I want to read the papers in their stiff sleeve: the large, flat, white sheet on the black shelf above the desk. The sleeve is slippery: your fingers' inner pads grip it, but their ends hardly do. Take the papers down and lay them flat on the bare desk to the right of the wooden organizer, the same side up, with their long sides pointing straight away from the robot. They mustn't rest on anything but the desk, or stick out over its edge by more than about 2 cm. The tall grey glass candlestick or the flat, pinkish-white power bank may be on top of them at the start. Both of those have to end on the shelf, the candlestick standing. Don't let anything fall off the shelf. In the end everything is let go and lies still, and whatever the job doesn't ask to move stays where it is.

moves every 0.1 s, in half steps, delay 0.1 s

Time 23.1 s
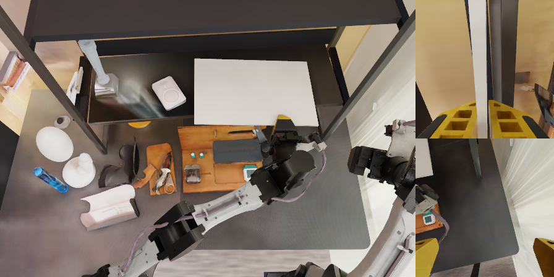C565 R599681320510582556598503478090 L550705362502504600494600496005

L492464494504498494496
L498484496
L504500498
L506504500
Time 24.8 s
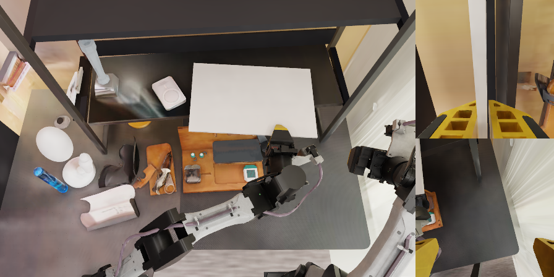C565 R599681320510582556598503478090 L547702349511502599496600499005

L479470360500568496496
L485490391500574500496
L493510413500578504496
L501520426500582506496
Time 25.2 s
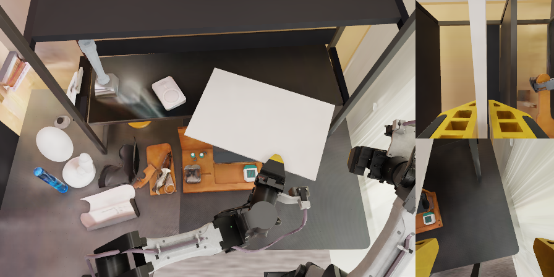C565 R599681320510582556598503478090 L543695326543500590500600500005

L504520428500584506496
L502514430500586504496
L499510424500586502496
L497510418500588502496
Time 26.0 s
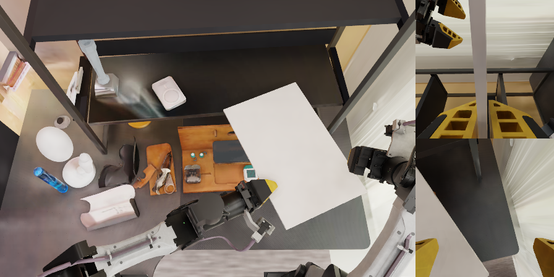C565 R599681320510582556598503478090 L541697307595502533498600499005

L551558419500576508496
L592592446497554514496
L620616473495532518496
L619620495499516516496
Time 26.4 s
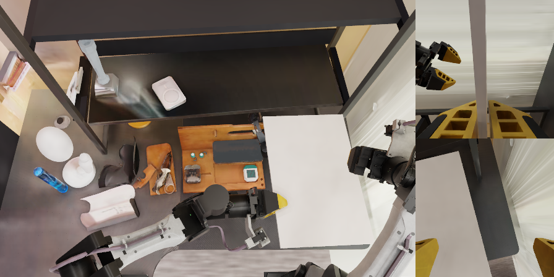C565 R599681320510582556598503478090 L551705298600505500495600499005

L608618505501508516496
L577630523503504516496
L552644535503500518496
L532660540503500520496
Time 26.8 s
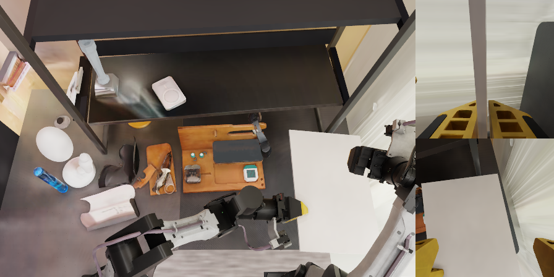C565 R599681320510582556598503478090 L567726298599515494485599499005

L521666541503500522496
L512630537503498516496
L502592532501498508496
L501556524
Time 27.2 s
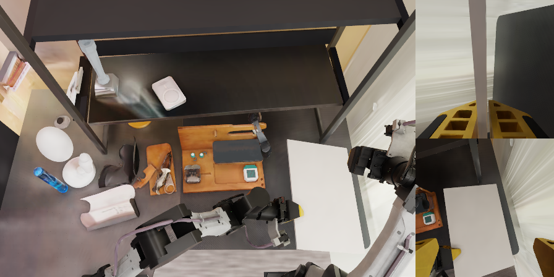C565 R599681320510582556598503478090 L570752301596527494473596498005

L503546522
L501538516
L497534514
L495524510
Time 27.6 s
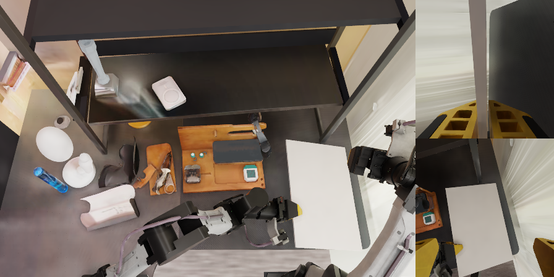C565 R599681320510582556598503478090 L571756303596526495474597500005

L495518510
L495518510
L495518510
L496516508
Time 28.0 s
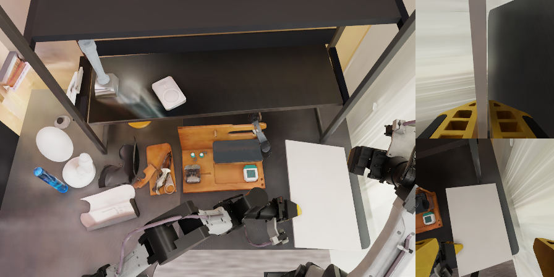C565 R599681320510582556598503478090 L571757304596526495474597500005

L498510504
hold
hold
hold
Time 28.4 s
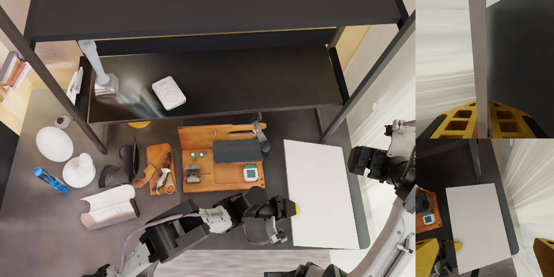C565 R599681320510582556598503478090 L570759305596527495473596499005

hold
hold
hold
L506504500501500518523
L510508501502500536523
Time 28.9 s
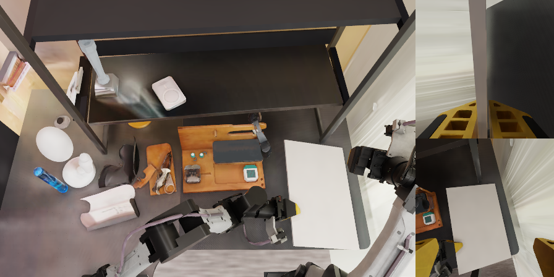C565 R599681320510582556598503478090 L571759305596528494472596499008

L510508499503500544520
L512488501510500539505
L516474503512498533507
L518476499512500535505
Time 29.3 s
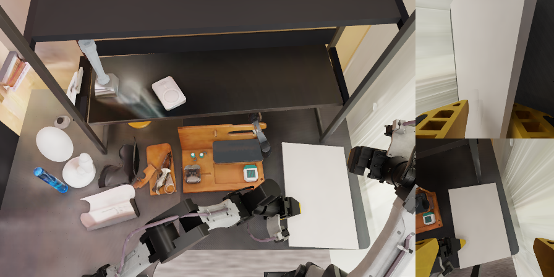C565 R599681320510582556598503478090 L570767306584554492446584497032

L516486497512500537507
L514498497512500539505
L510524499509498545507
L504550496507498551505
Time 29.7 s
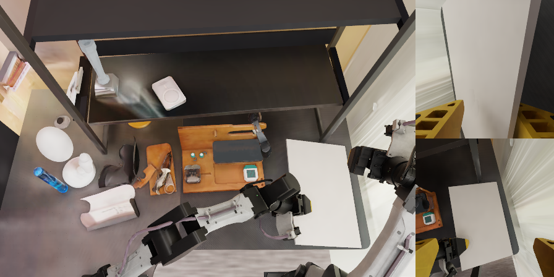C565 R599681320510582556598503478090 L574762306571570493430572500041

L480548497506498536500
L460534498507498518500
L440518496503498512500
L425506489501498512500
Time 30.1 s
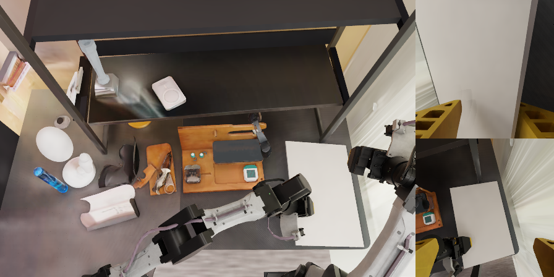C565 R599681320510582556598503478090 L573768306560580494420560502044

L427440489502498506516
L424394491502496504516
L429382488502496504518
L435390486500498502511
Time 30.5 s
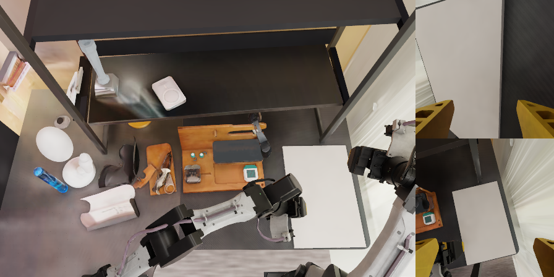C565 R599681320510582556598503478090 L564759305558581494419558503062

L441428484500498506510
L445462485495498510505
L455494485495498512500
L463508486495498512500
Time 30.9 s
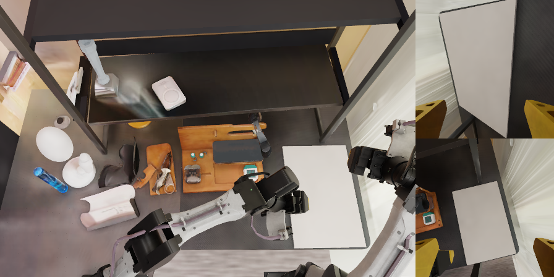C565 R599681320510582556598503478090 L560744304560580496421561504075

L469510486495498510500
L469510486495498510500
L469510488495498510500
L469510486495498510500
L477506491498498506500
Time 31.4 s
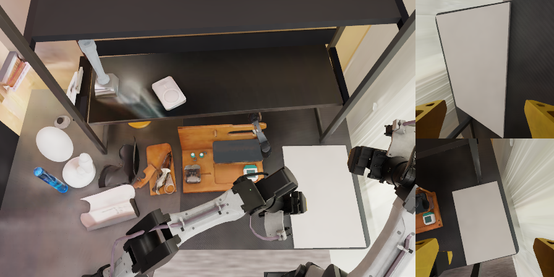C565 R599681320510582556598503478090 L558745303558581495419559503075

L486500495
L492500500
L496502500
L496504502
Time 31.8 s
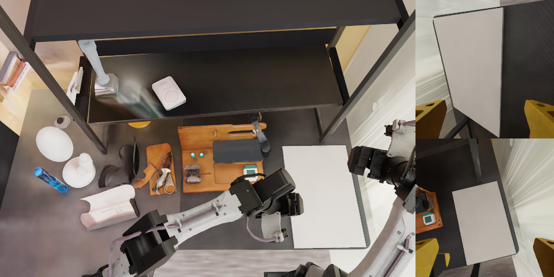C565 R599681320510582556598503478090 L556745302558582495418558503075

L498504502
hold
hold
hold
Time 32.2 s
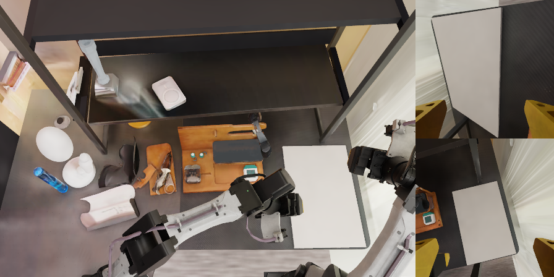C565 R599681320510582556598503478090 L555745302557582495418557503075

hold
hold
hold
hold
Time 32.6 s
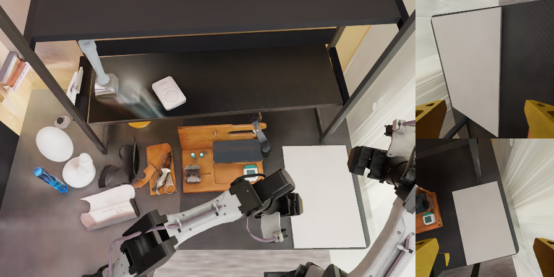C565 R599681320510582556598503478090 L555745303557582495418557503075

hold
hold
hold
hold
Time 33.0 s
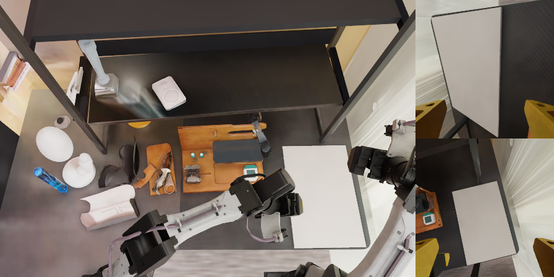C565 R599681320510582556598503478090 L555745303557582495418557503075

hold
hold
hold
hold
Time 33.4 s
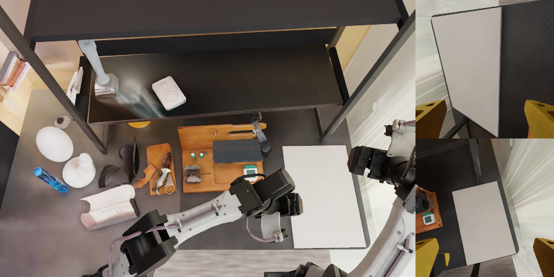C565 R599681320510582556598503478090 L555745303557582495418557503075

done
